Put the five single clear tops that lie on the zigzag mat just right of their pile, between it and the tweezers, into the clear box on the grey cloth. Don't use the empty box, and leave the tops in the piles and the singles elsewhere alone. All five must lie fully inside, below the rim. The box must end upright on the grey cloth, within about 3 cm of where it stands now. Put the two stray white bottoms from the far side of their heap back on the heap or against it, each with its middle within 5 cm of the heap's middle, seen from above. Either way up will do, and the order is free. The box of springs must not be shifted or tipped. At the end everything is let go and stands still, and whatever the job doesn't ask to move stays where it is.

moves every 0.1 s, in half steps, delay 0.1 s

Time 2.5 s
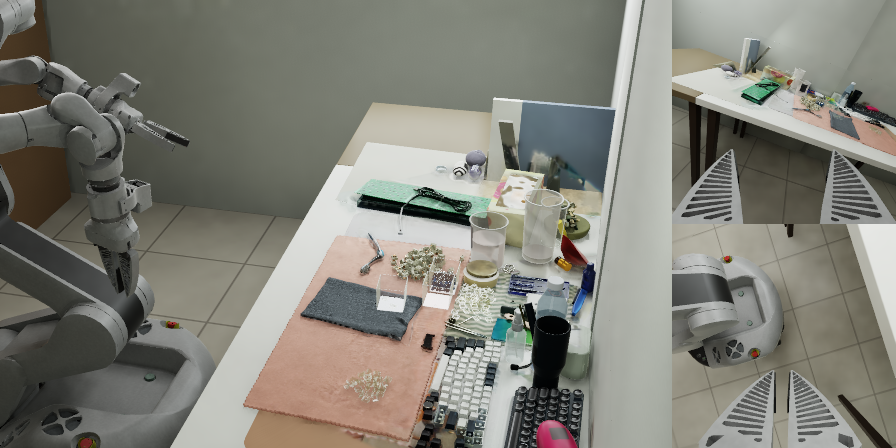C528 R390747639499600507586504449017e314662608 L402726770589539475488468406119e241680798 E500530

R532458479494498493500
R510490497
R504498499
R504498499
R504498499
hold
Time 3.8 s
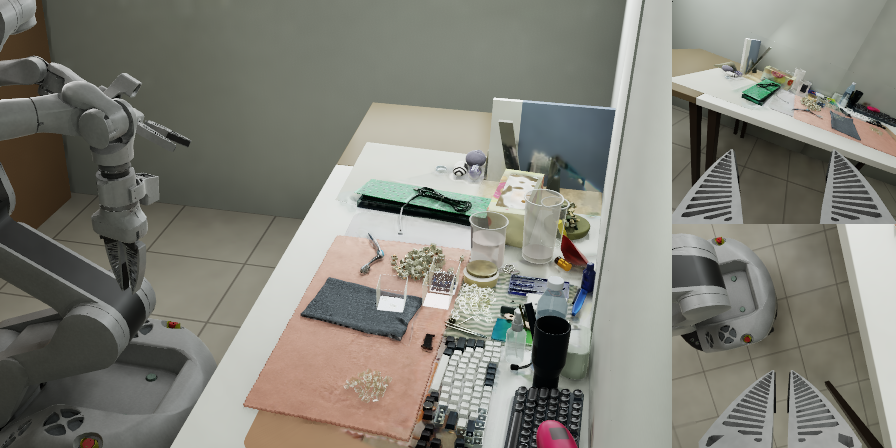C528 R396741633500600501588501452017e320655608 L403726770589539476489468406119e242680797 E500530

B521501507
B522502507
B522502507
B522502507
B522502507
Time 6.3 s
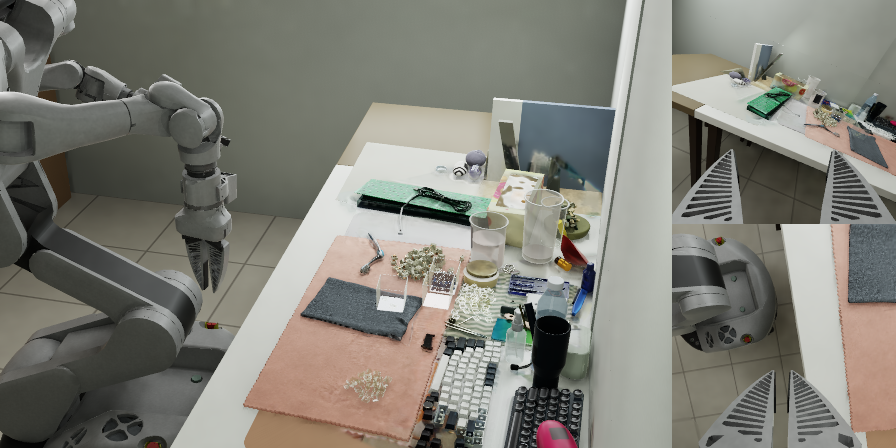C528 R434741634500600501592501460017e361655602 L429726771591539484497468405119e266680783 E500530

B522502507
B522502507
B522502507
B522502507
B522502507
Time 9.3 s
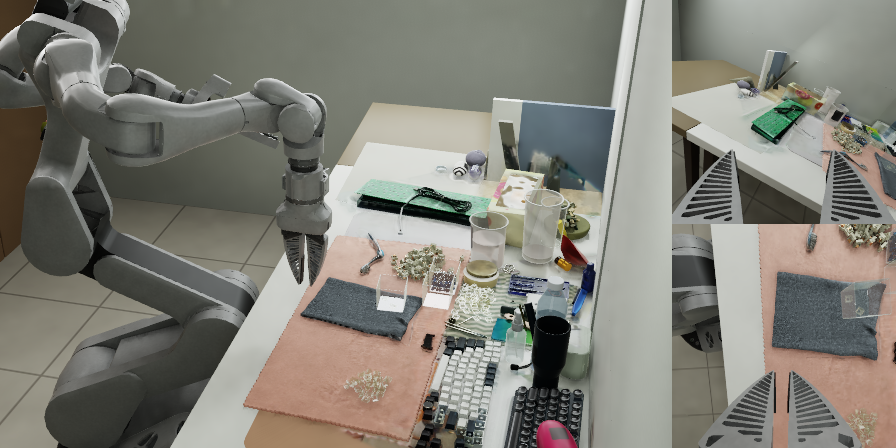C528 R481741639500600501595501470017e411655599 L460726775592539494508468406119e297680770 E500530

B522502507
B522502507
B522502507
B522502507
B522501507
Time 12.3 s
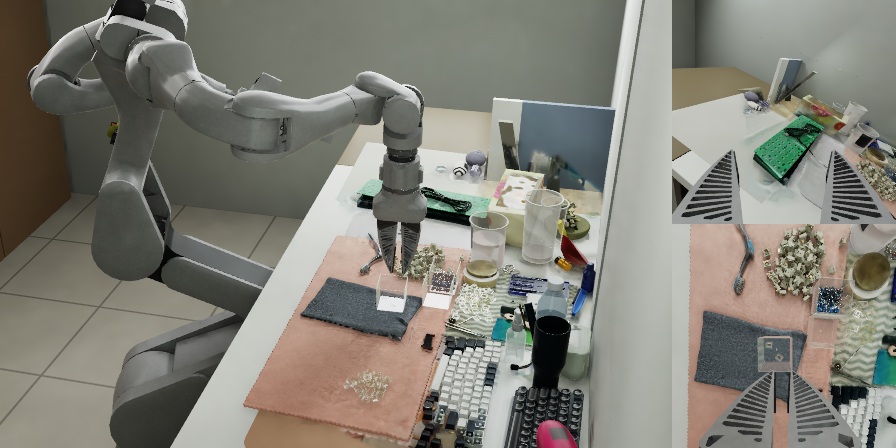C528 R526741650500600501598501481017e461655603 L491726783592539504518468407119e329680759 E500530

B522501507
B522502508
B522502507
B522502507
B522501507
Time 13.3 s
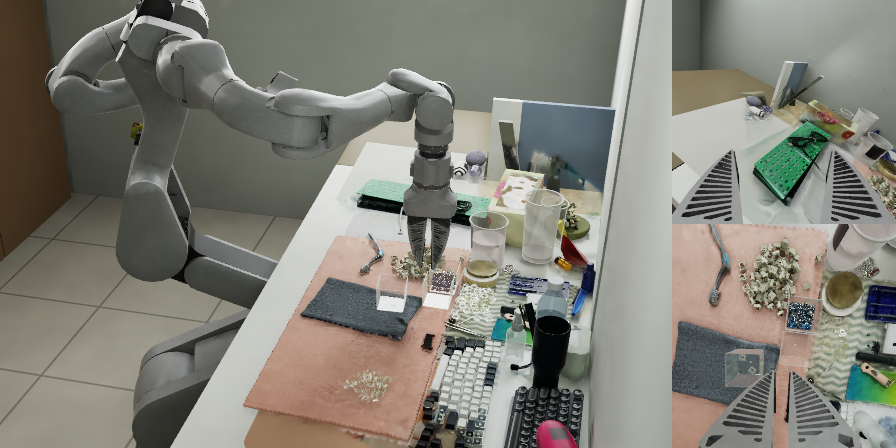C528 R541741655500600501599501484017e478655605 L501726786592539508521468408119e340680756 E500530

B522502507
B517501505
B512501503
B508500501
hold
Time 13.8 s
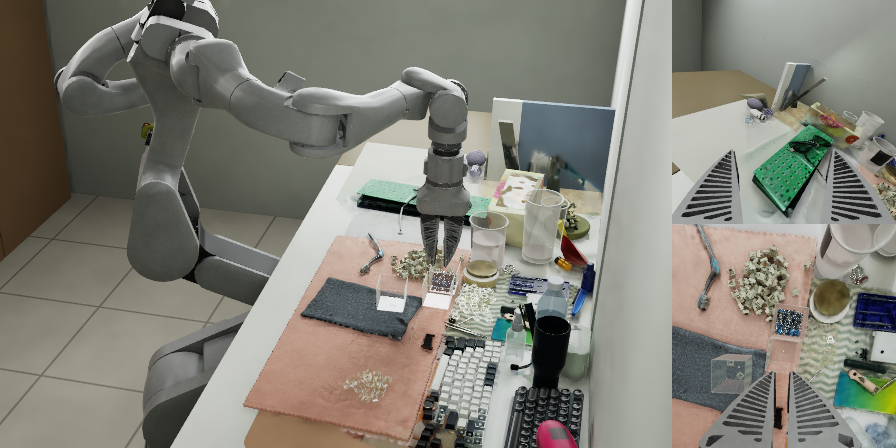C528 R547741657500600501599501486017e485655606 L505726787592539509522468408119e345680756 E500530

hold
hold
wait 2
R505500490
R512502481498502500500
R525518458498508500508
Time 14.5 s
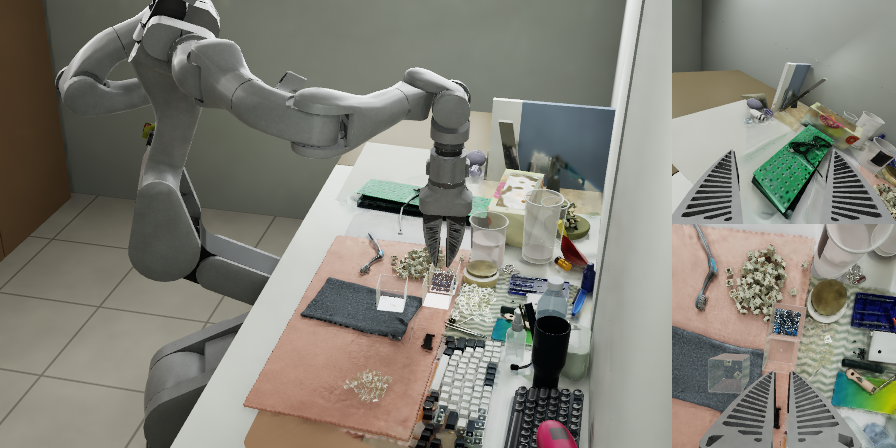C528 R548741655500600501599500485017e485655606 L505726787592539509522468408119e346680756 E500530

R532534443500512500508e496494496
R528560449500516502505e498502500
R530564463500518498500
R510564483500510500496
R496556496500506502495
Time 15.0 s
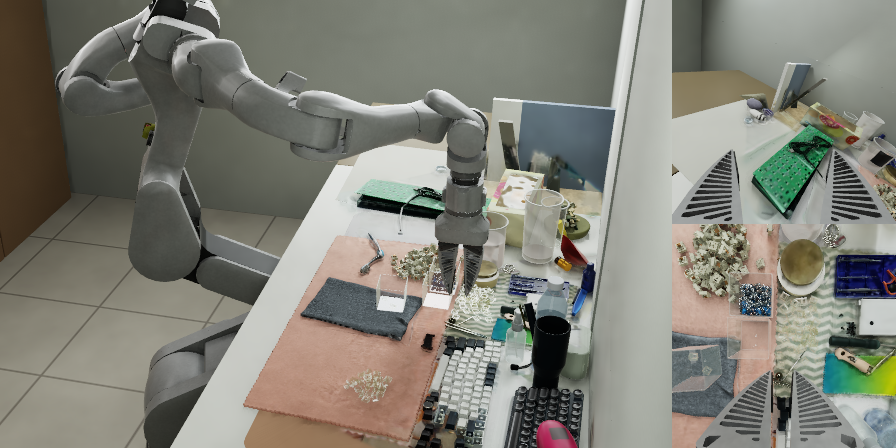C528 R556752645501600500597499474024e485656606 L505726787592539509523468408119e346680756 E500530

R496542502
R494536501
R496528502e506496505
R498522504e506494505
R508506503
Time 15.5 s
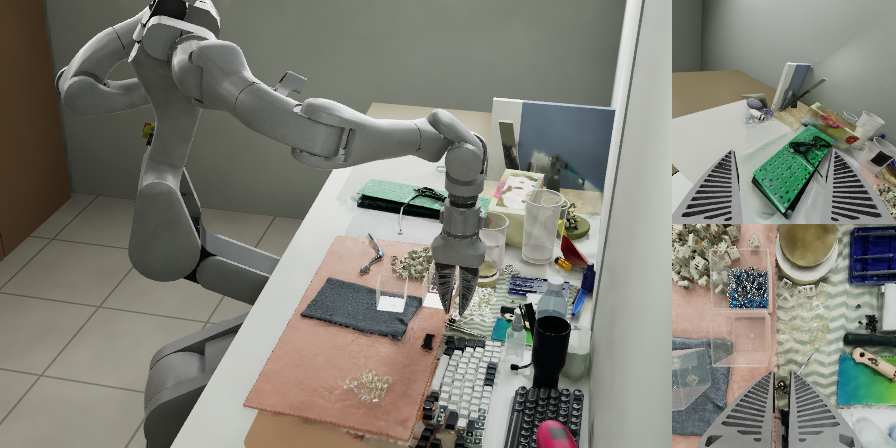C528 R554762644499600500596501472019e485660607 L505726787592539509523468408119e346680756 E500530

R502506502
R498506502
R498504504
R498502504
hold
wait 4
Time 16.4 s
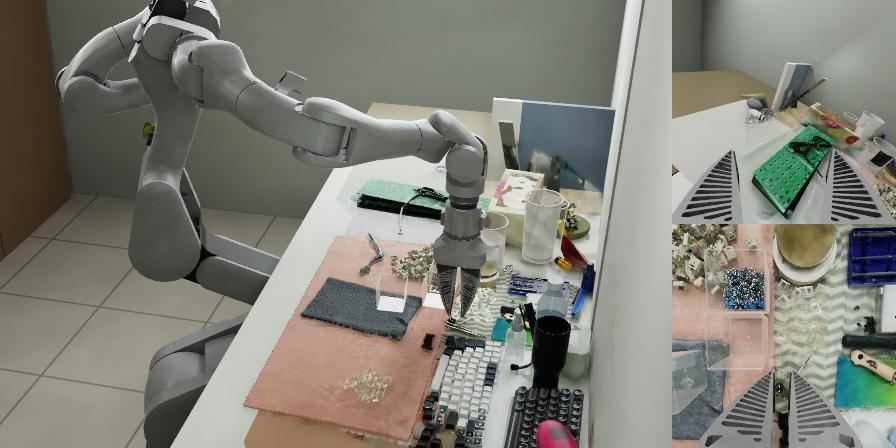C528 R555763644500600500596500472019e485660607 L505726787592539509523468408119e346680756 E500530

R500508502
R500516502500498502500
R498516500
R496514500
R496510498
R498506498
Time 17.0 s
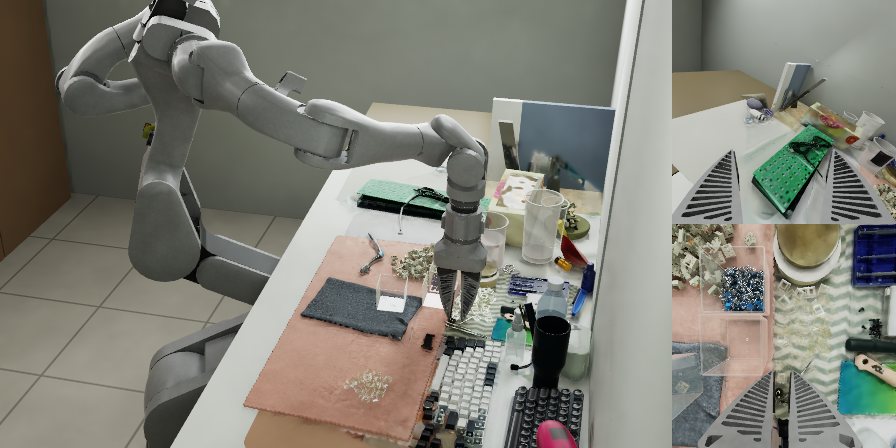C528 R555765645499600500596501473019e486661608 L505726787592539509523468408119e346680756 E500530

R498504498500500500495
R498502498500500500495
R498502498500500500495
R498502498500500500495
R498500500500500500495
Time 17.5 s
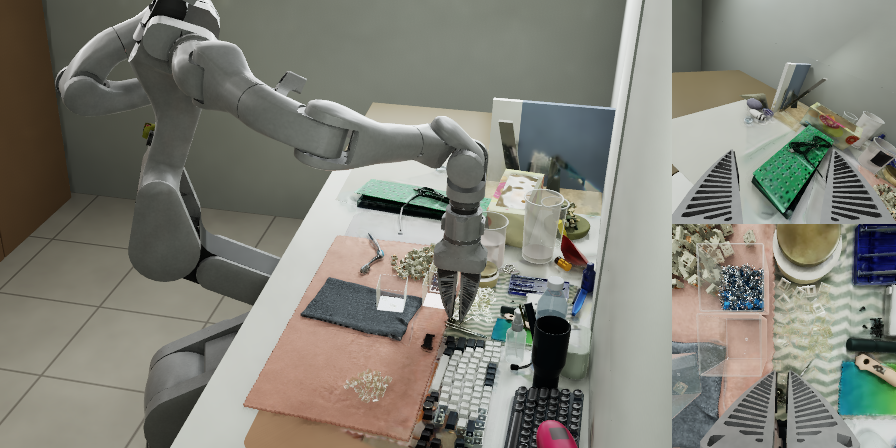C528 R555766645499600500596501473012e486661608 L505726787592539509523468408119e346680756 E500530

R498500500500500500495
R498500500500500500495
R500500498500500500495
R500500500500500500509
hold
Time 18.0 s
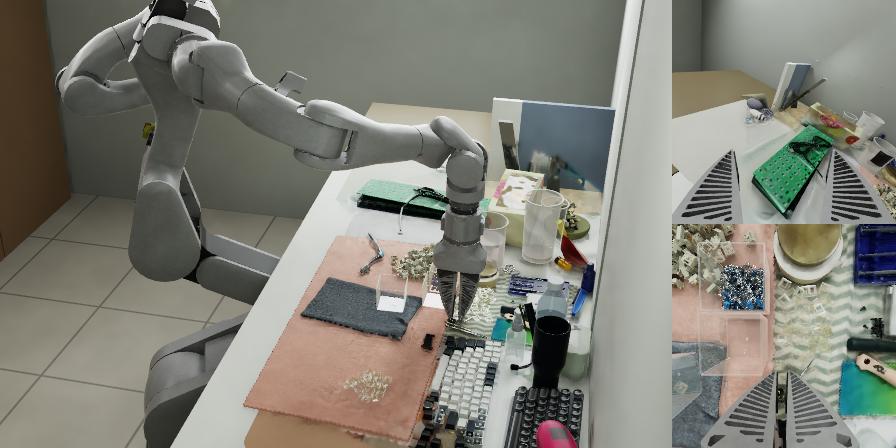C528 R555766645499600500596501473011e486661608 L505726787592539509523468408119e346680756 E500530

hold
hold
R500488500
R500476500
R502448498
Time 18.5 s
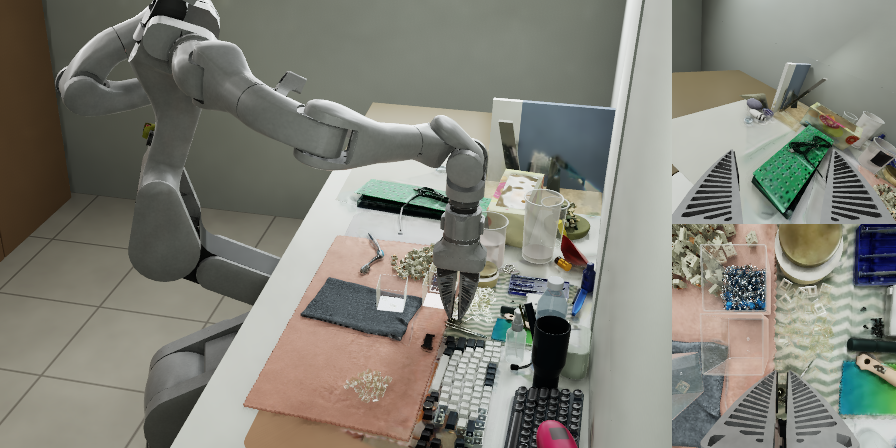C528 R555765645499600501596501473011e485660607 L505726787592539509523468408119e346680756 E500530

R504426496
R492424503
R477434512498498498500
R437454525498494498500
R407468538500490498500e465474470
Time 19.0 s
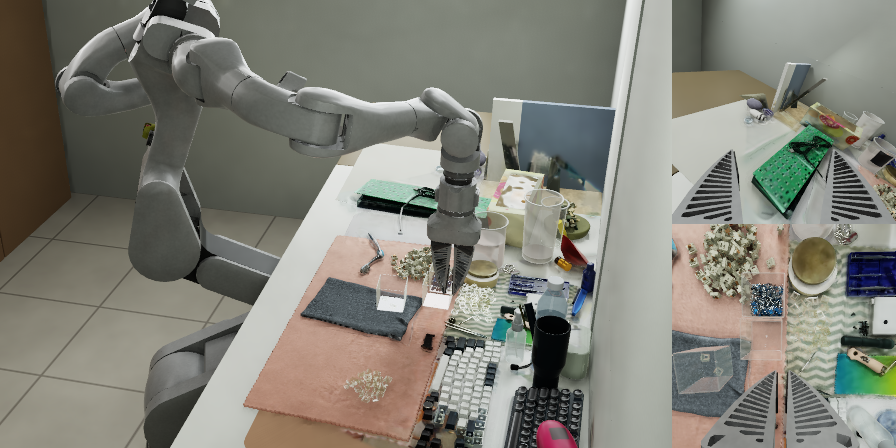C528 R549750647499600500597501474011e484654605 L505726787592539509523468408119e346680756 E500530

R393486542500490500500e465484472
R407490542500492496500
R424508532500494498500
R439522519
R469532511
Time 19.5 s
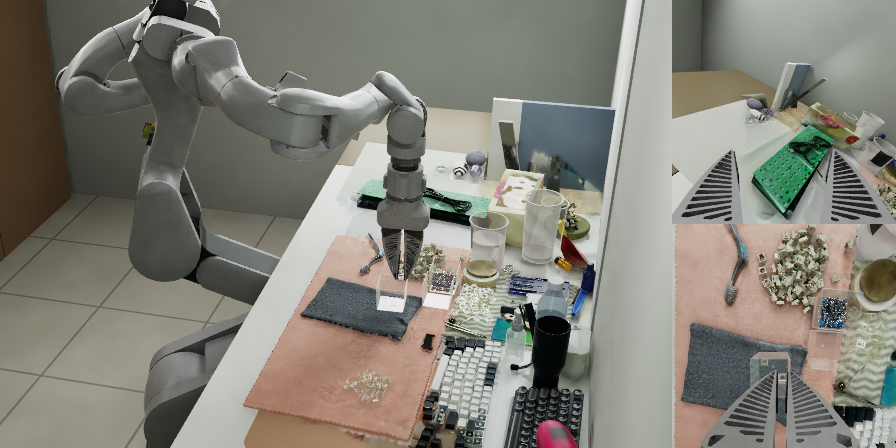C528 R526749657500600500598500481011e477653600 L505726787592539509523468408119e346680756 E500530

R488542503
R496532500
R500518502e502494500
R504506502500498500514e504486500
R516494504
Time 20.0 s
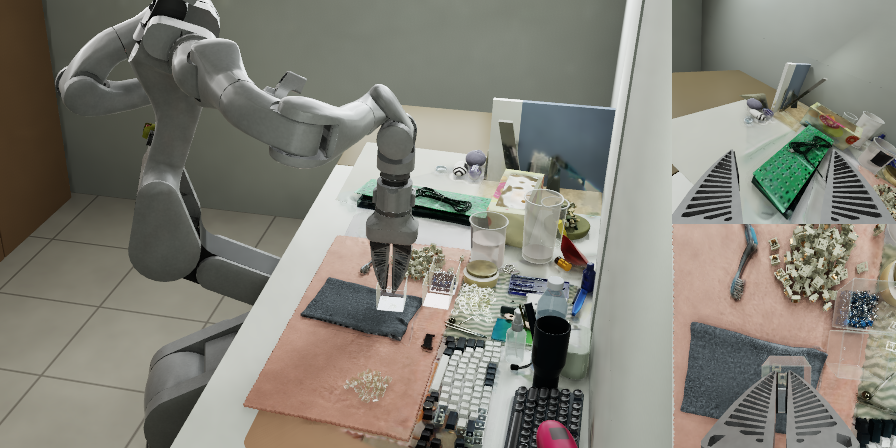C528 R522757657498600500598502481014e476656600 L505726787592539509523468408119e346680756 E500530

R512496503500500498495
R506498501500500498495
R504498500500500498495
R504498500
hold
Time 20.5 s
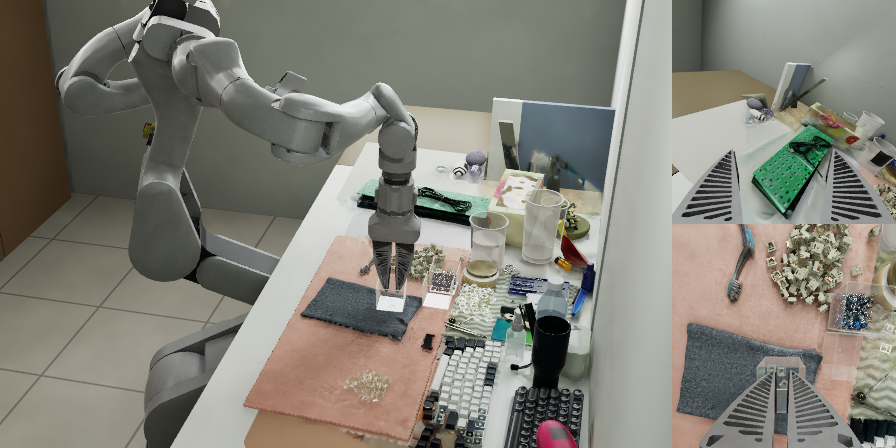C528 R523757657499600500598501482014e477655600 L505726787592539509523468408119e346680756 E500530

hold
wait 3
R500500500502500500505
R500498500502500500505
hold
hold
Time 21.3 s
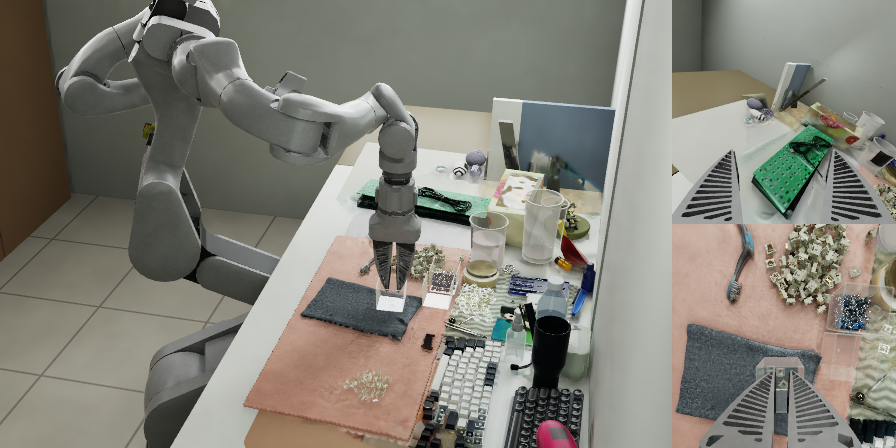C528 R524756657499600501598501481016e476655599 L505726787592539509523468408119e346680756 E500530

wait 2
R500490500
R500480500
R504466498500496500500
R509460495498492500500
R535462496500474498505
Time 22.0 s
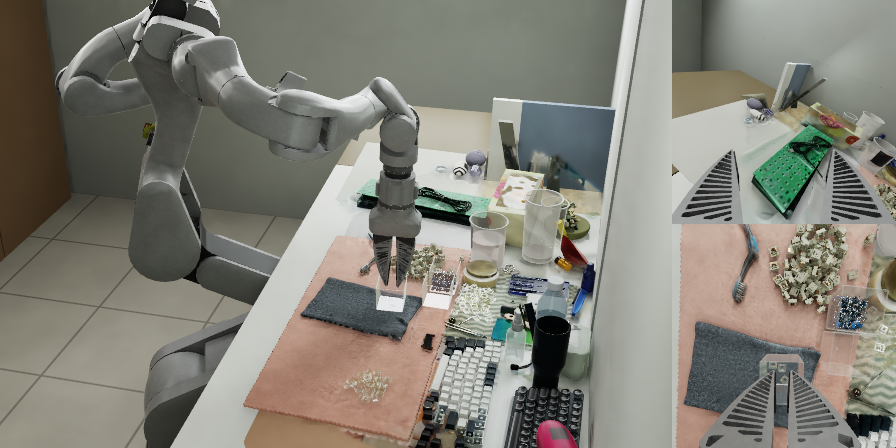C528 R523753657498600500598502483016e476653599 L505726787592539509523468408119e346680756 E500530

R551468492502458498505
R572468488502442496500
R578474484500430496500e502462500
R574484482500422498500e511466505
R584478485502418496500
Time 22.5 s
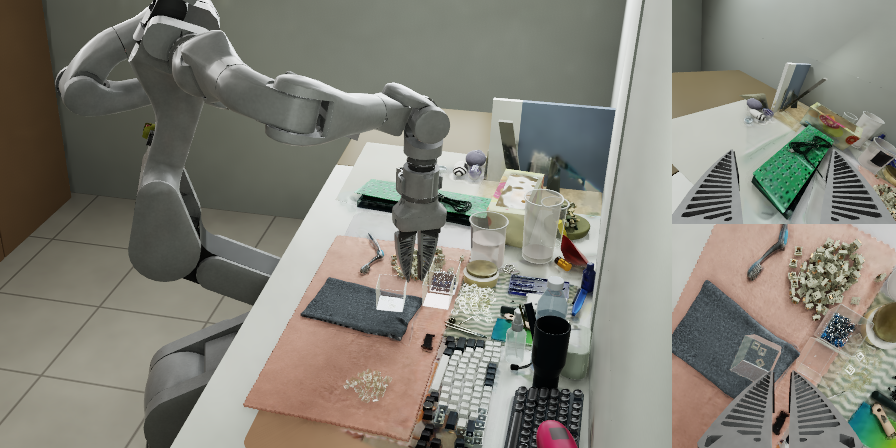C528 R536747654498600500595502531020e476646599 L505726787592539509523468408119e346680756 E500530

R575494480500416500500
R571506478500414500500
R566520481500420500500
R562534485500424500500e561498551
R533544494500446502500e548500541
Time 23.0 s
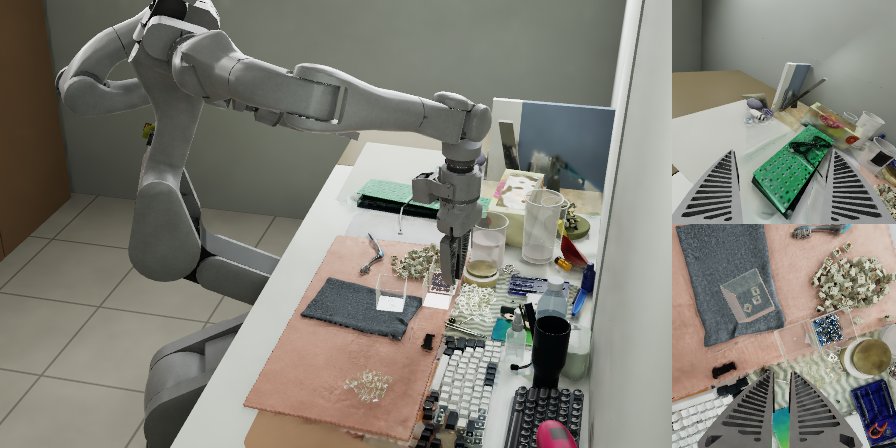C528 R554748649500600500553500585020e484644604 L506726787592539509523468408119e346680756 E500530

R510544499498468502500
R498544504500486502500
R490544503
R490538501
R492532501
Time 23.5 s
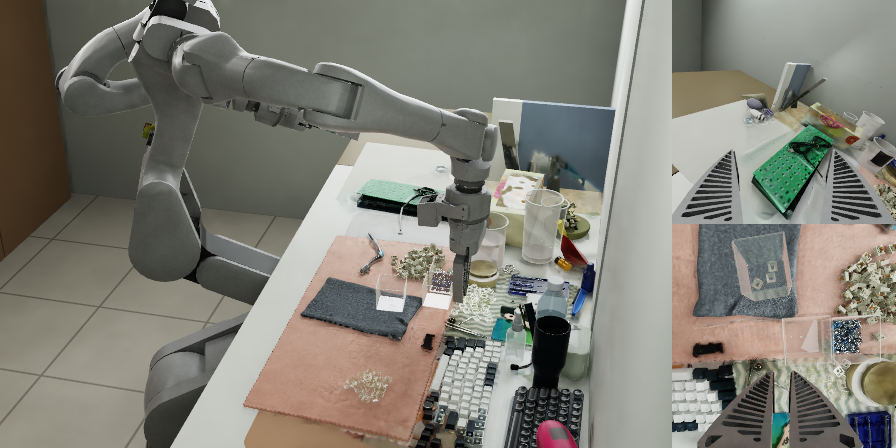C528 R556758649500600500534500594020e490645609 L506726787592539509523468408119e346680756 E500530

R496524502
R496520502
R496516502
R498512500
R498508500
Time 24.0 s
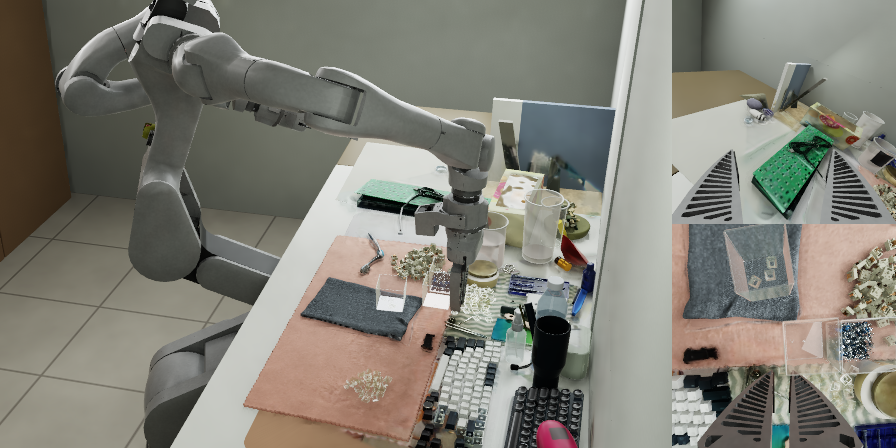C528 R555762649499600500534500594020e490647610 L506726787592539509523468408119e346680756 E500530

R498506500
hold
hold
hold
hold
hold
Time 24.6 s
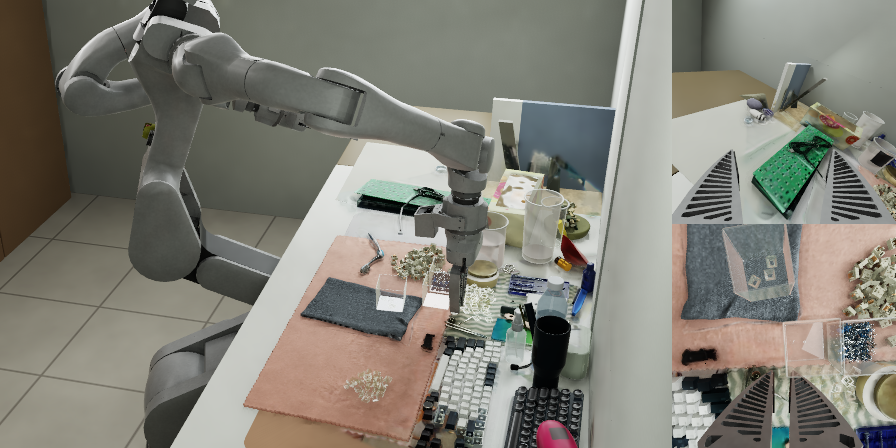C528 R555763649499600500535500594020e490648610 L506726787592539509523468408119e346680756 E500530

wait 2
R500508502
R498514502
R498514500
R498510500
R500506500
R500504498
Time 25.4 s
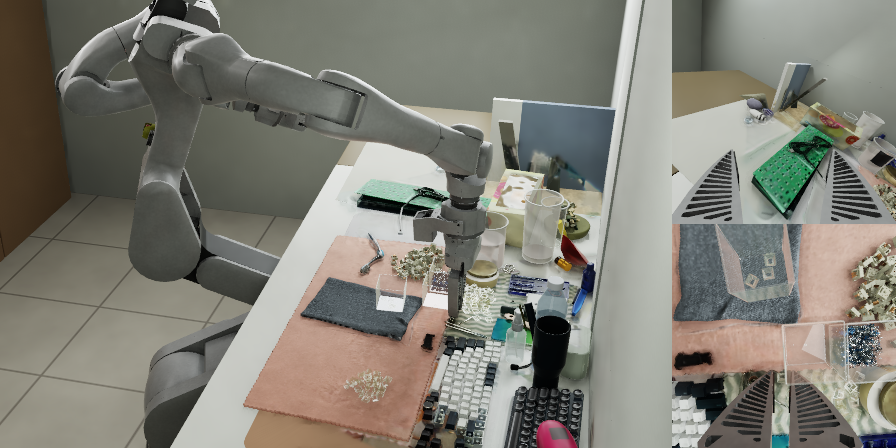C528 R554766650499600500535500594020e490648610 L506726787592539509523468408119e346680756 E500530

R500502498500500500495
R500500498498502500495
R502500500500502500495
R500498500500500500495
R500498500500500500495
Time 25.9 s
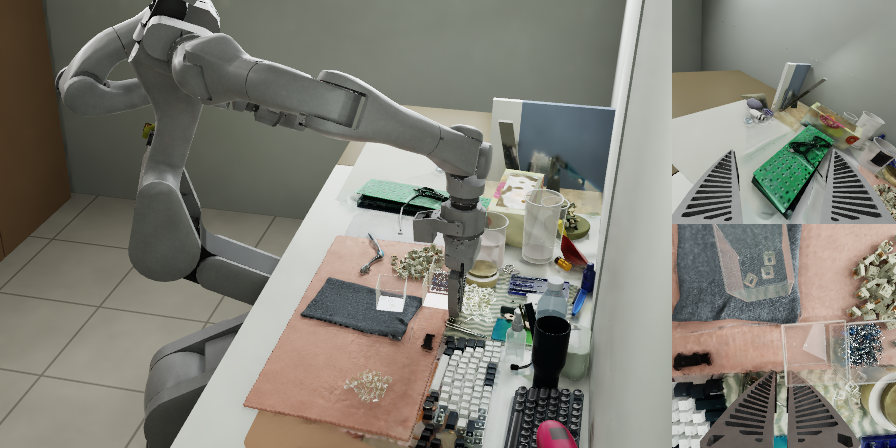C528 R554766650499600500535501594013e490649610 L506726787592539509523468408119e346680756 E500530

R500500500500500500495
R500500500500500500495
R500500500500500500495
R500500500500500500509
hold
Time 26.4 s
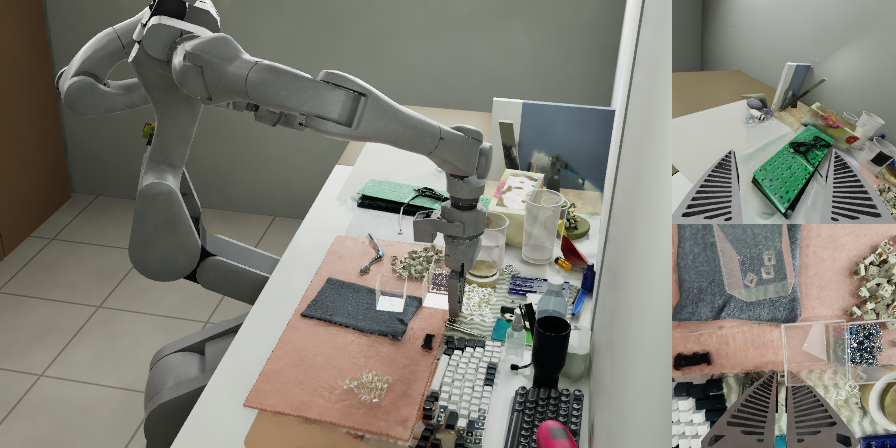C528 R554766650499600500535501594011e490649610 L506726787592539509523468408119e346680756 E500530

hold
hold
R502488498
R504478498
R508454499
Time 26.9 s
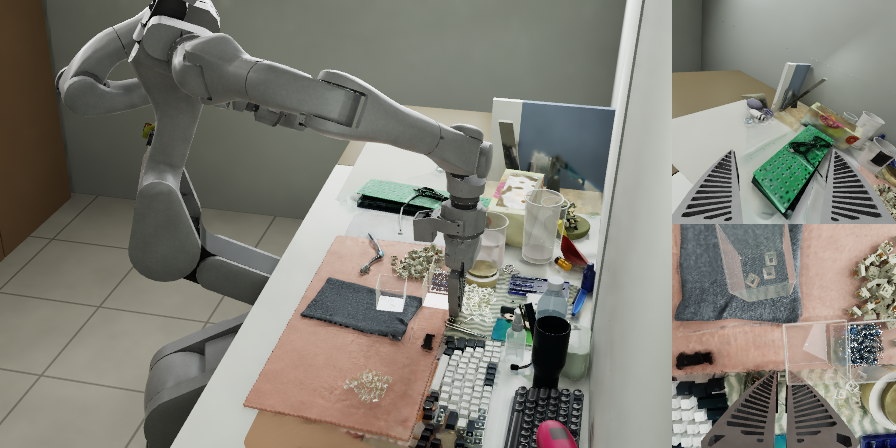C528 R554765649499600499535501594011e490648610 L506726787592539509523468408119e346680756 E500530

R514434498
R516432500500506498500
R516440500500510498500
R493444505502528498500
R475444507502546496500
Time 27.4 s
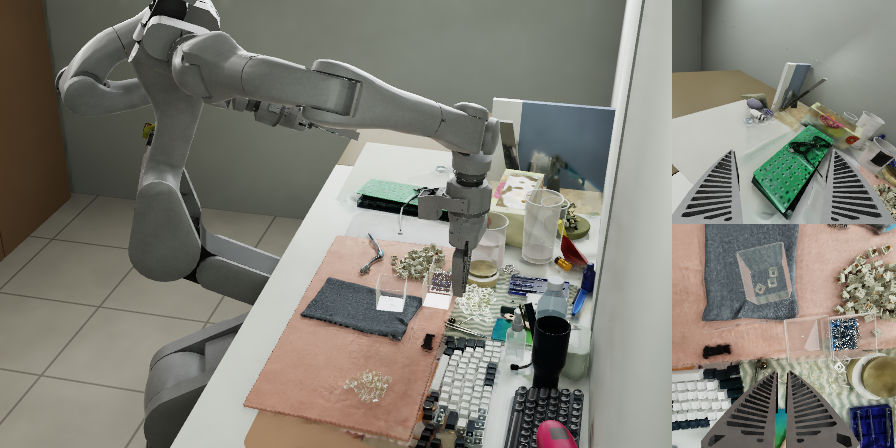C528 R555752648498600499541502591011e488643608 L506726787592539509523468408119e346680756 E500530

R453458507500564498500
R438468511500576498500
R432480511500580498500e449484466
R432488511500582498500e458484475
R440488514500582496500
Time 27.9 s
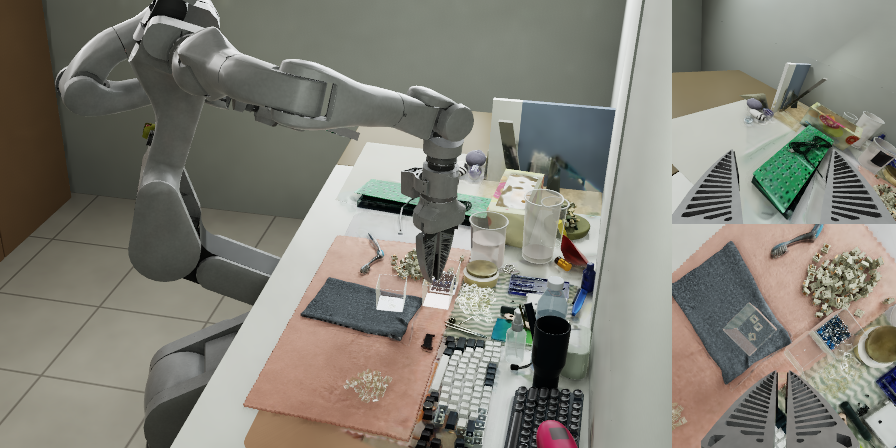C528 R540746651498600500586502551011e477640599 L506726787592539509523468408119e346680756 E500530

R434498513500582498500
R433514509500572498500
R435522505498562500500
R449532502498544502500e506518503
R464540496498530502500
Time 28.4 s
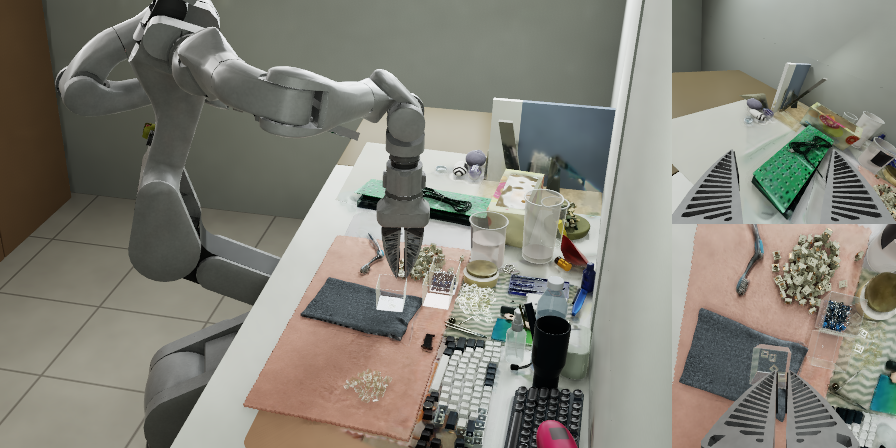C528 R526747654500600501600500491011e473643597 L505726787592539509523468408119e346680756 E500530

R486536498498514500500
R488542497
R496530500
R500518500
R504506502502500500514e506482503
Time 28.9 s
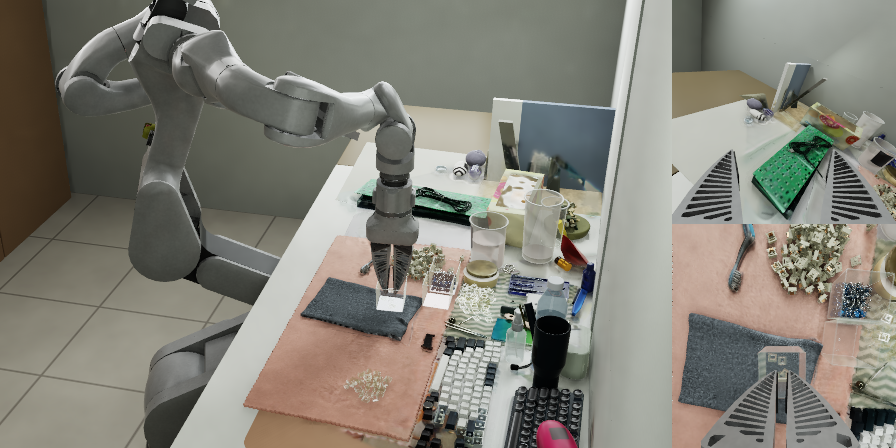C528 R522756653499600500598501481011e475646598 L505726787592539509523468408119e346680756 E500530

R504502502e506476503
R520488504500500496495
R512494501500500498495
R506498501500500498495
R504498500
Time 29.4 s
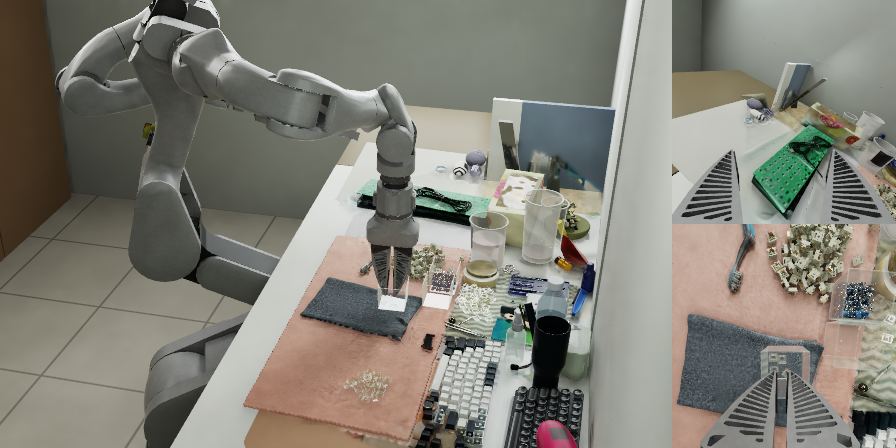C528 R522757654499600501598501481012e475644598 L506726787592539509523468408119e346680756 E500530

hold
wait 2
R500500500500500500505
R500500498500500500505
hold
Re504490502
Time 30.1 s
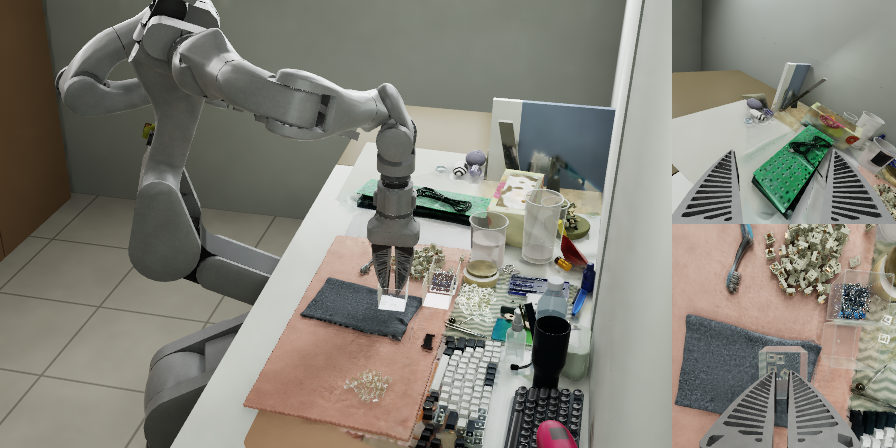C528 R523756654500600501598500481015e475644598 L506726787592539509523468408119e346680756 E500530

Re504490502
R508494503
hold
hold
hold
hold
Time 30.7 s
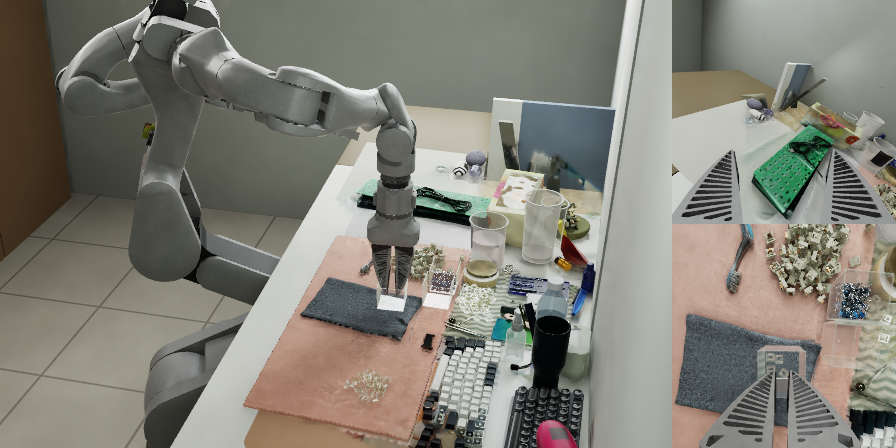C528 R523756654500600501598500481016e475643598 L506726787592539509523468408119e346680756 E500530

hold
hold
hold
R500490500
R500480500
R502470498498498500500
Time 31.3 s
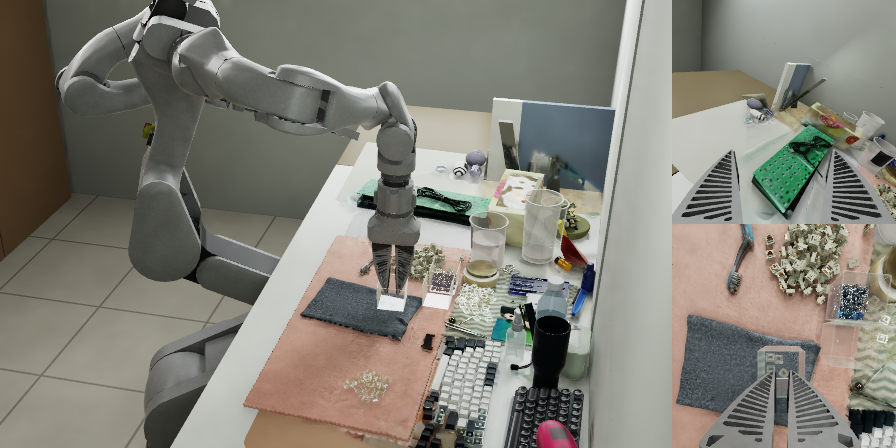C528 R523755654500600501598501481016e475642598 L505726787592539509523468408119e346680756 E500530

R507462495498496500500
R534468488500488500505e500462502
R558478484502480498505e504460504
R593480480504464496500
R599490475504454498500
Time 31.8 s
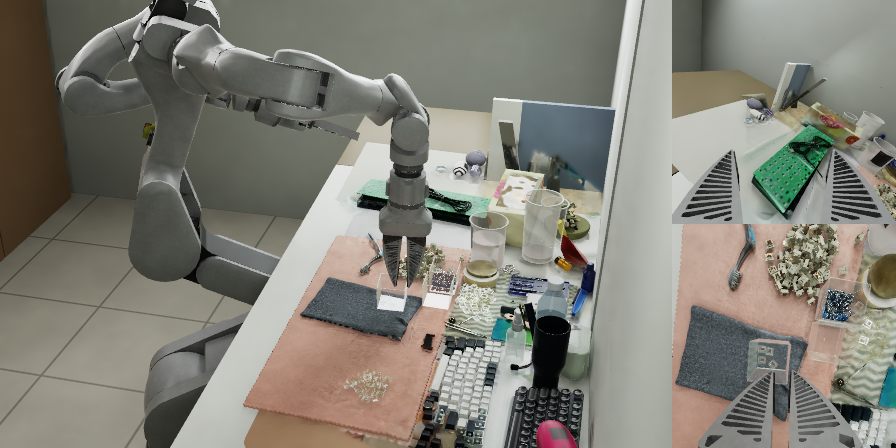C528 R530749651498600501600502493019e476636599 L506726787592539509523468408119e346680756 E500530

R602498471504448498500
R596508470504446500500
R588522471504446502500
R587528475502446502500
R569538479502458504500
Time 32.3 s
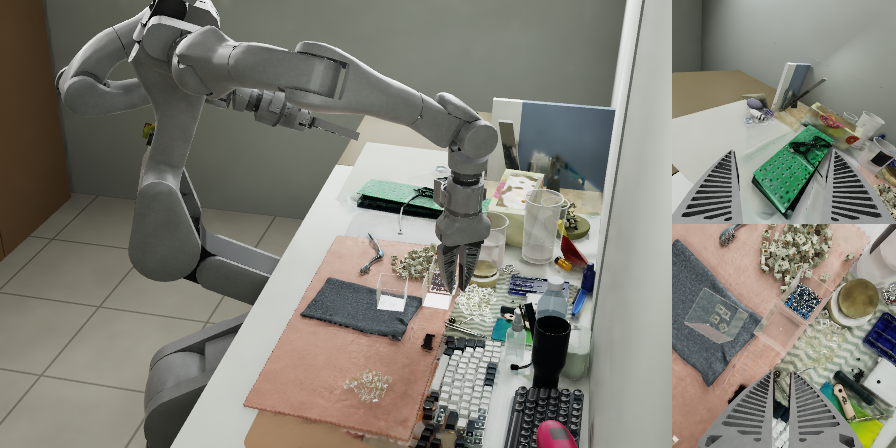C528 R556750645498600505592500539020e484635605 L506726787592539509523468408119e346680756 E500530

R552544486502468504500
R529544491500478502500
R514540498500484502500
R506532505500490502500
R499530506500492500500
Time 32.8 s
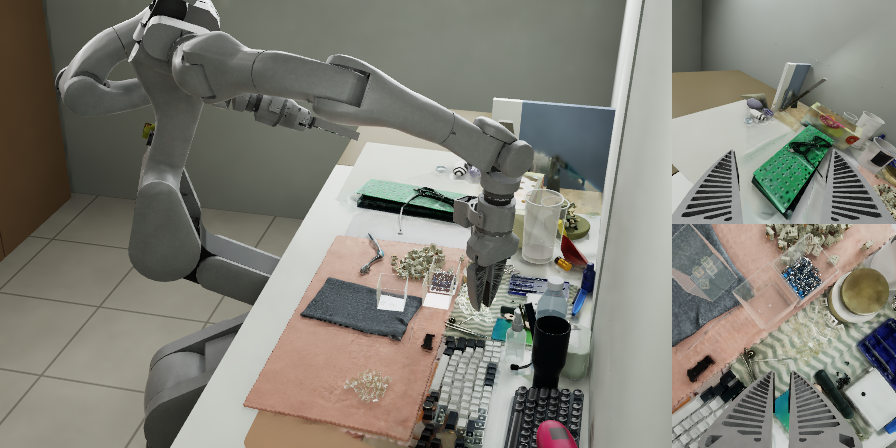C528 R566758642495600506581500558020e494643614 L506726787592539509523468408119e346680756 E500530

R497524508
R495518506
R496512504
R496510502
R498508500
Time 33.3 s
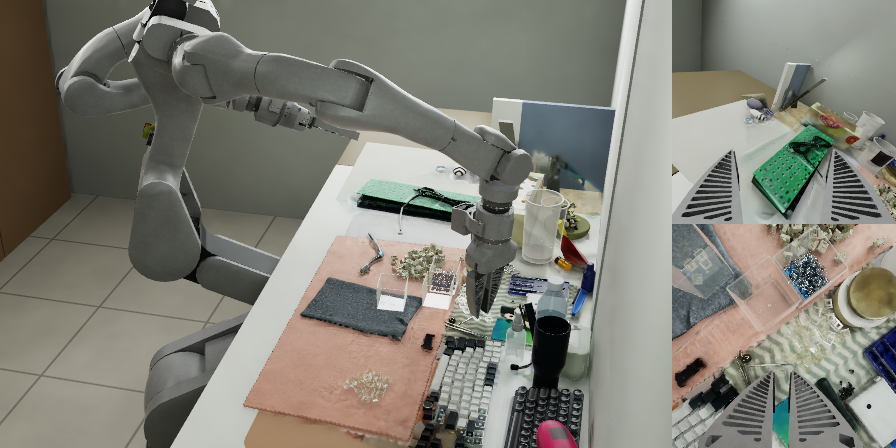C528 R566762644496600506580500560020e494646615 L506726787592539509523468408119e346680756 E500530

R498504500
hold
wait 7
R498508502
R496516504
R496516504
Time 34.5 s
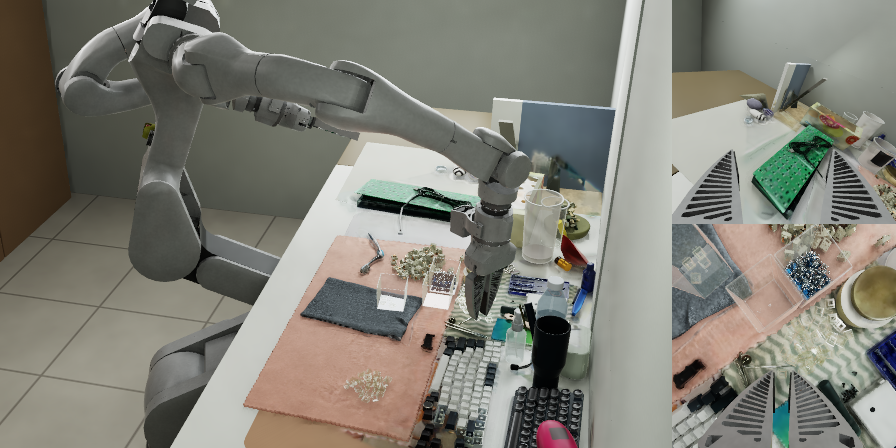C528 R565764644496600506580500561020e495646615 L506726787592539509523468408119e346680756 E500530

R496512504
R498508502
R498506502
R498504500498500502495
R500502500498500502495
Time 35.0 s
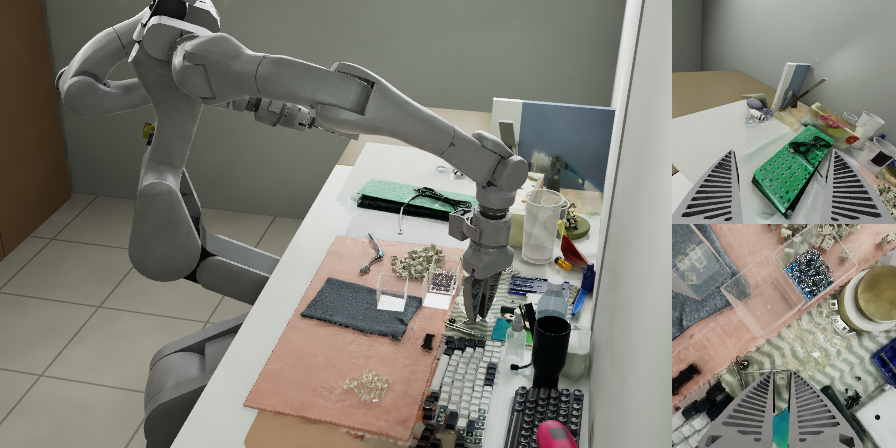C528 R565766645495600505579500561019e495647615 L506726787592539509523468408119e346680756 E500530

R500502498500502500495
R500500498500502500495
R498500498500500500495
R498500498500500500495
R498500500500500500495
